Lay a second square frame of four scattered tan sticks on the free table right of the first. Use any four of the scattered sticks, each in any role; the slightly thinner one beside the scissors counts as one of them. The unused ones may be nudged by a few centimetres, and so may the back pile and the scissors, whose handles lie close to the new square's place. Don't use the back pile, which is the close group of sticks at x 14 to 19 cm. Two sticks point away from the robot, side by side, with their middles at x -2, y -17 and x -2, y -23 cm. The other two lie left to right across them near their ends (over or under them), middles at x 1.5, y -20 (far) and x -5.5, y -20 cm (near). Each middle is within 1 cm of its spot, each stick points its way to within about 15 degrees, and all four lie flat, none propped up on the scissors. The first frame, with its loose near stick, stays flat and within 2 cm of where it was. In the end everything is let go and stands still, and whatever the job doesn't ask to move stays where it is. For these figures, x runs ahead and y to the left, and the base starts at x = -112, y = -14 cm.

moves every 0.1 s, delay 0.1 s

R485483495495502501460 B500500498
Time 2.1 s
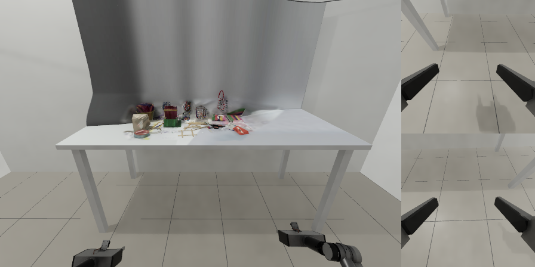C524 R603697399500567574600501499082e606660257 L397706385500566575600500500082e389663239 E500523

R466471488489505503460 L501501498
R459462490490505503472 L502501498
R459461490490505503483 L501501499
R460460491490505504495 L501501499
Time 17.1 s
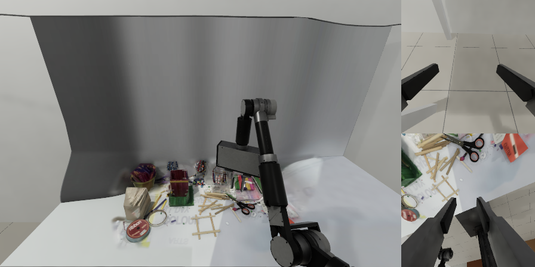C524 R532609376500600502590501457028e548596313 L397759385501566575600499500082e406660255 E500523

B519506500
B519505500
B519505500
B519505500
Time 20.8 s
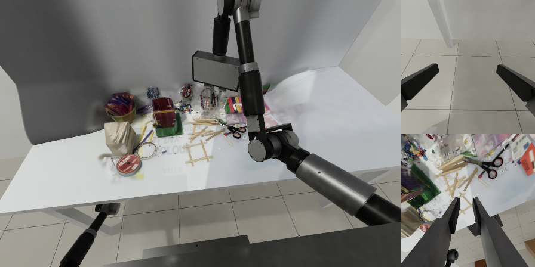C550 R511607371500600500591500459017e538592313 L379750368492566575599499512082e402651239 E493550

R497512496500505500500
R497510496500504500500
R497510496500504500500e510509503
R496512496500504500500e513511504
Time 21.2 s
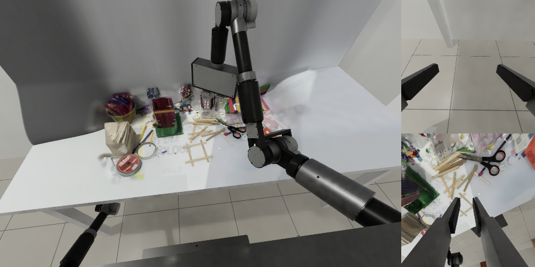C550 R509611369499600501588501453017e539597311 L379750368492566575599499512082e402651239 E493550

R499513498500505499500
R498513497500505500500
R497513496500504500500
R497513496499505500500e508509500
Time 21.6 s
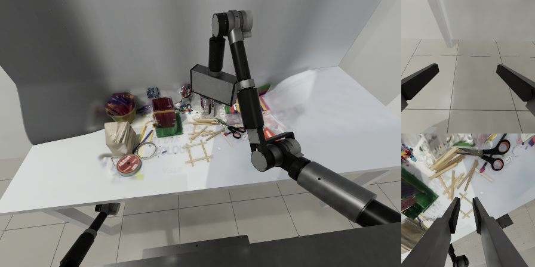C550 R509617368500600501585500447017e542601311 L379750368492566575599499512082e402651239 E493550

R496513496500505500500e511510502
R500511498500504499500
R499511497500504500500
R498513498500505500500
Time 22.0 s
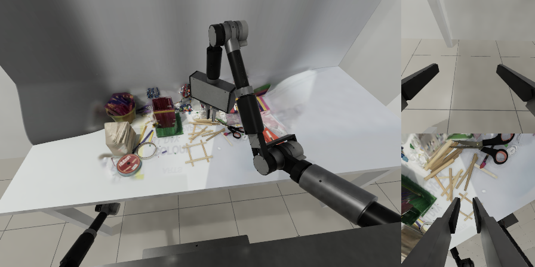C550 R508622367500600501580500441017e544604310 L379750368492566575599499512082e402651239 E493550

R498514497500505500500e508508500
R498513497500505500500e510509502
R500514499500505499500
R499514498500504500500
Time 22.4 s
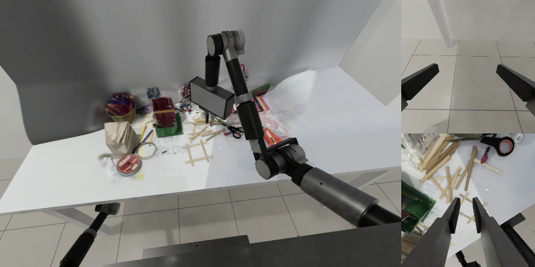C550 R506628366500600501575501434017e546608309 L379750368492566575599499512082e402651239 E493550

R498513497500504500500
R498511498499504500500e508505501
R499510498499504500500e510505504
R502511500500504499500
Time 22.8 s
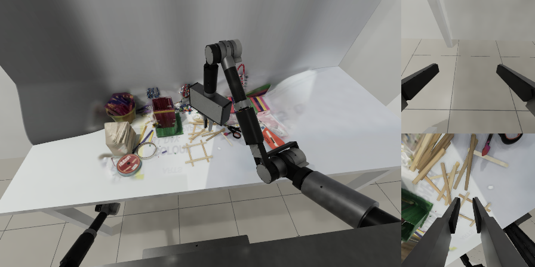C550 R506633365500600500571500429017e547611307 L379750368492566575599499512082e402651239 E493550

R500510500500503500500
R500509499500503500500
R500508499500503500500
R499507500500503500500e510504504
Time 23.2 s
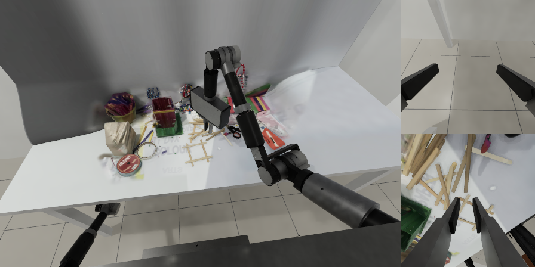C550 R506637365500600500568500426017e549613307 L379750368492566575599499512082e402651239 E493550

R500507500e512503506
R502506501501502499500
R501505500500503500500
R500504499
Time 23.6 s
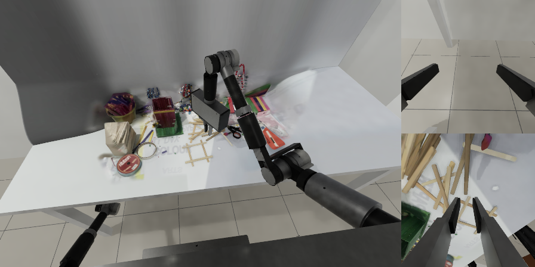C550 R506640365500600501565500424017e551614307 L379750368492566575599499512082e402651239 E493550

R500504500
R500504500500501500500e508501505
R500503500500502500500e509501506
R502503501
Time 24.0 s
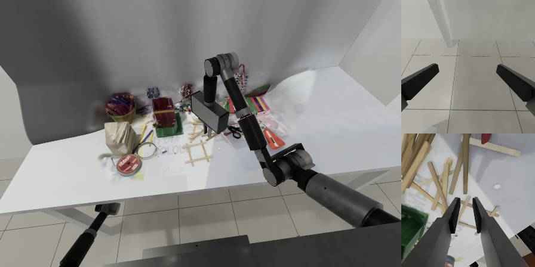C550 R505641365500600500563501423017e553615307 L379750368492566575599499512082e402651239 E493550

R500504500500501499500
R500504500500502500500
R500503500
Re507500504
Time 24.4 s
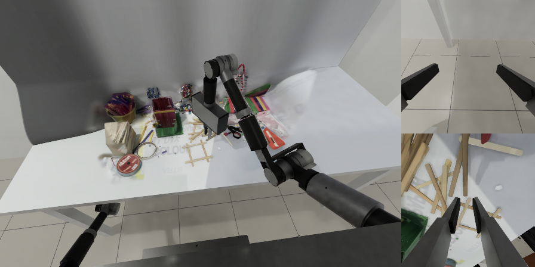C550 R505643365500600500562500422017e554616308 L379750368492566575599499512082e402651239 E493550

R500502500e508500505
R502503501
R501503500
R500503500
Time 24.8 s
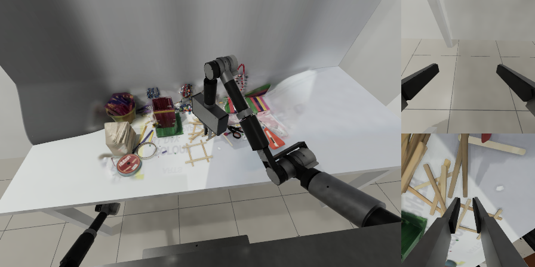C550 R506644365500600500562500421017e555616309 L379750368492566575599499512082e402651239 E493550

R500503500
hold
Re504499503
Re504498504
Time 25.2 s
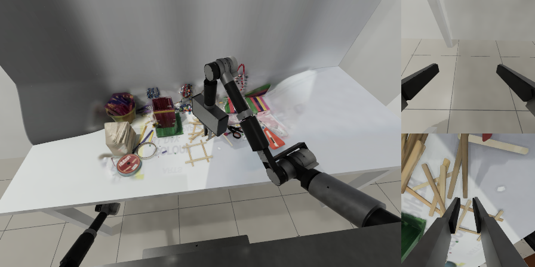C550 R506645365500600500562500421017e556616308 L379750368492566575599499512082e402651239 E493550

hold
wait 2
R500501500
R501502501
R501503502
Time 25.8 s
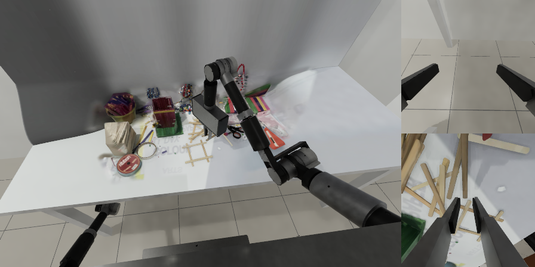C550 R506645365500600501562501421017e557617309 L379750368492566575599499512082e402651239 E493550

R501503502
R501502501
R501503501
R501504501e507500504
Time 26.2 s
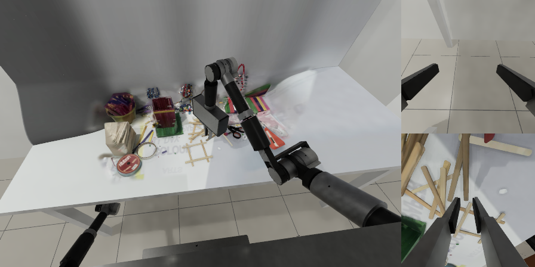C550 R506646366500600501561501421017e558617309 L379750368492566575599499512082e402651239 E493550

R501504500e507500504
R502504501
R501503501
R500503500
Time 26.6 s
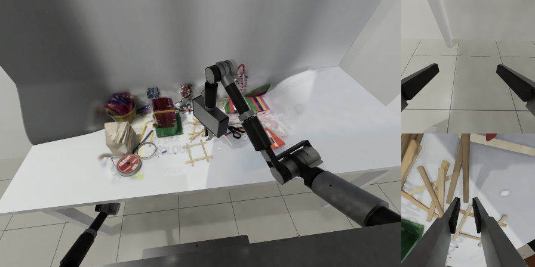C550 R506648366500600501562501421017e559617310 L379750368492566575599499512082e402651239 E493550

R500504500
R500504500
R500503500
R500504500
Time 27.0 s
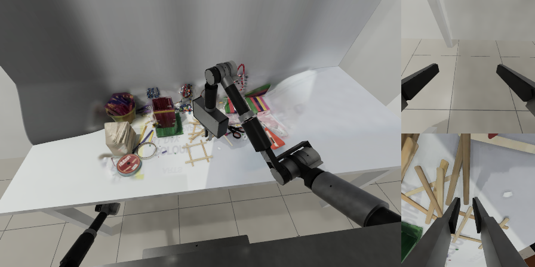C550 R506649366500600501562501421017e559618309 L379750368492566575599499512082e402651239 E493550

R500504500
R501503499
R500503499e506500503
R500503500e506499504
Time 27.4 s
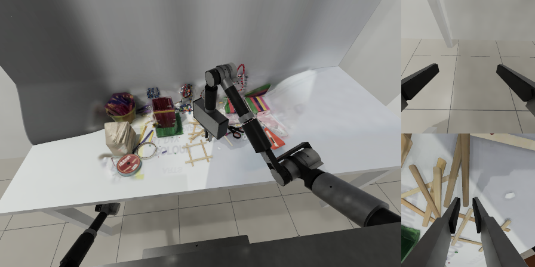C550 R506651365499600500562500421017e560618309 L379750368492566575599499512082e402651239 E493550

R502503501
R501504500
R500504500
R500504500
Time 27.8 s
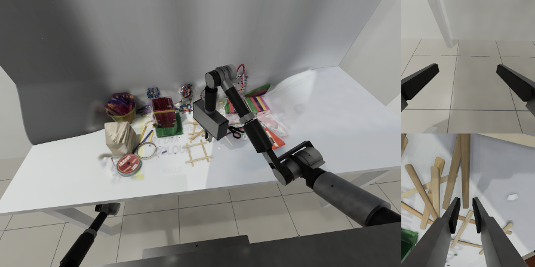C550 R506652366500600501562501421017e561618310 L379750368492566575599499512082e402651239 E493550

R500500500
R500500500
R500500500
R500499500
hold
R500500500500500500483
R501500499500500500483
R501500500500500500493
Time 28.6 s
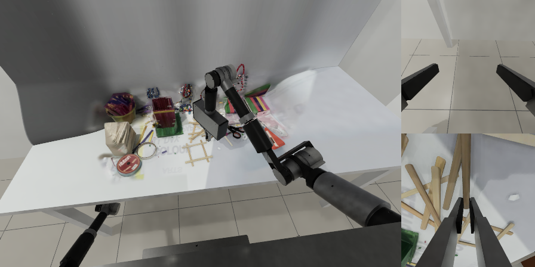C550 R506652366499600501562501421007e561618310 L379750368492566575599499512082e402651239 E493550

R500500500500500500493
R500500500500500500493
R500495500
R500490500
R500482500
R500476500
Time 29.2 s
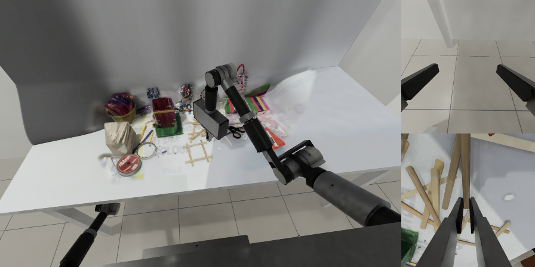C550 R507649366501600500562500421007e561617311 L379750368492566575599499512082e402651239 E493550

R499485501
R499496501
hold
hold
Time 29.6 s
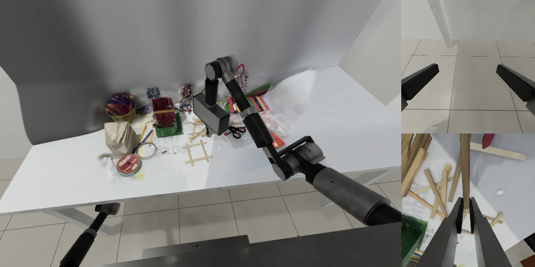C550 R507645366500600501562501421007e561616312 L379750368492566575599499512082e402651239 E493550

hold
R504498497500496500493
R509497493500492500493
R512497492500491500493
R511497492500491500493
R507499496500495500493
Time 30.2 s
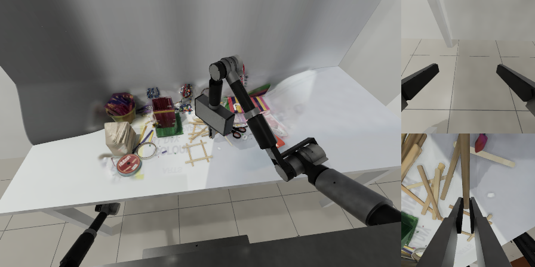C550 R511643363500600500572500430007e564617312 L379750368492566575599499512082e402651239 E493550

R507500496500495500493
R510499493500492500493
R511499492500491500493
R512500492500491500493
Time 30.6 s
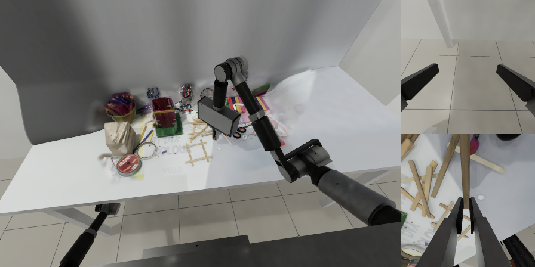C550 R514643360499600500578500437007e567619312 L379750368492566575599499512082e402651239 E493550

R508500496501495500493
R507500496501495500493
R510500493500492500493
R512500492500491500493
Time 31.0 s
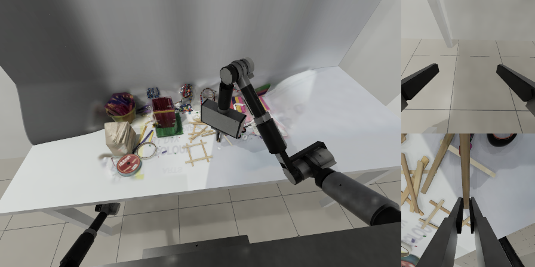C550 R518643357499600501585501447007e572622311 L379750368492566575599499512082e402651239 E493550

R512500492500491500493
R507500495500495499493
R507501495500494499493
R510501493500491500493
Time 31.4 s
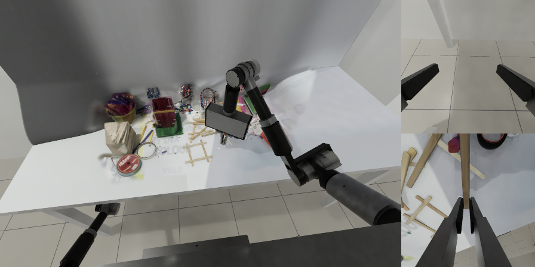C550 R521643354500600501591500458007e576624310 L379750368492566575599499512082e402651239 E493550

R512501493500492500493e507507494
R512501492500492500493e507507494
R507500494500495500493
R507501495500494500493
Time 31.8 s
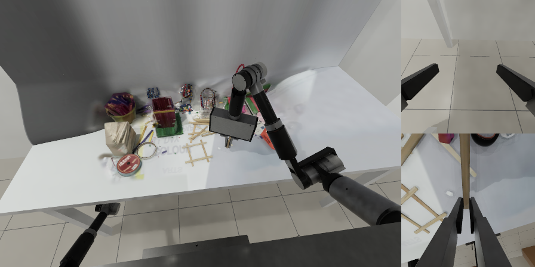C550 R526643351500600501595500468007e579626309 L379750368492566575599499512082e402651239 E493550

R510502493500491500493
R512502492500491500493
R511501492500492500493
R507501496500495500493
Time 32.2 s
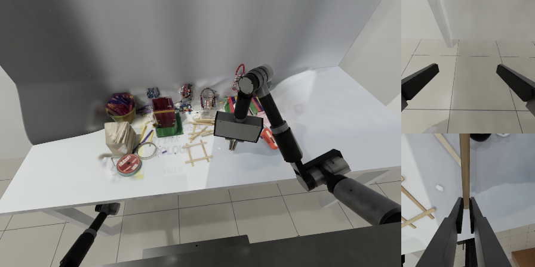C550 R530644347500600501598500481007e583627308 L379750368492566575599499512082e402651239 E493550

R507502496500494500493
R510503493500492500493
R511503492500492500493
R510503493500492500493
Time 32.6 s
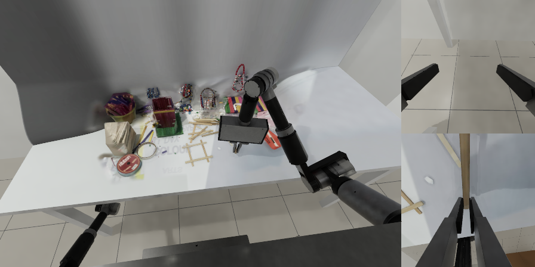C550 R534645345499600500600501492007e588629307 L379750368492566575599499512082e402651239 E493550

R508502495500494500493
R507503496500495500493
R507504496500495500493
R506504496500495499493
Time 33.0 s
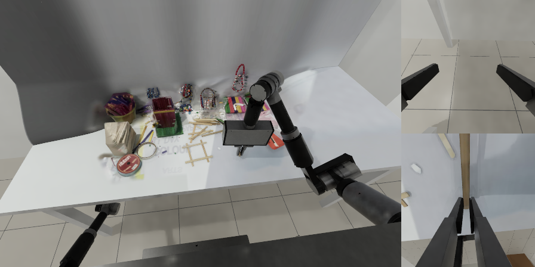C550 R536646343499600500600501500007e591630306 L379750368492566575599499512082e402651239 E493550

R505504496500495500493
R505503496500496500493
R505503497500496500493
R504503498500496500493
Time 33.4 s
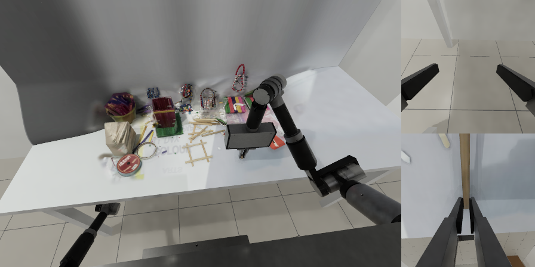C550 R539647341500600500600500508007e594631305 L379750368492566575599499512082e402651239 E493550

R504502498500497500493
R503501498
R502502499
R501503499500499500493
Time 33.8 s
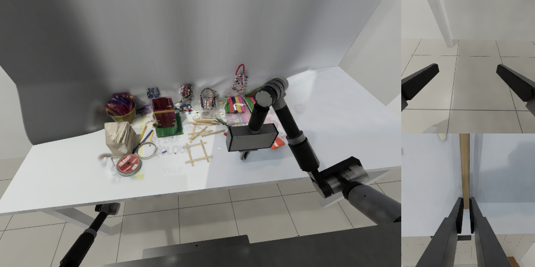C550 R540648340500600500599500511007e596632304 L379750368492566575599499512082e402651239 E493550

R502504499
R502504499
R501504499
R501504499500499500493
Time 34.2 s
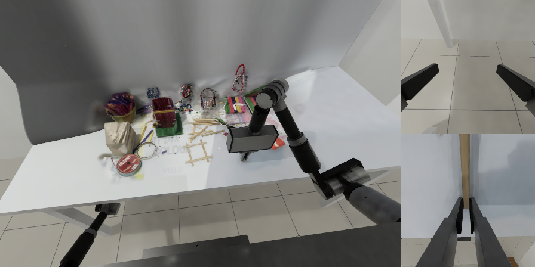C550 R540650340499600500599501511007e597632303 L379750368492566575599499512082e402651239 E493550

R502503499
R501502499
R500502500
R500503500
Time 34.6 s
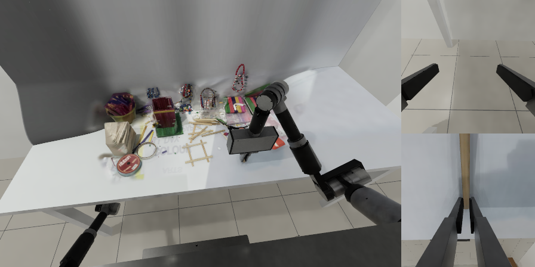C550 R541651339499600500599501512007e598633302 L379750368492566575599499512082e402651239 E493550

R501504500
R501502500
hold
hold
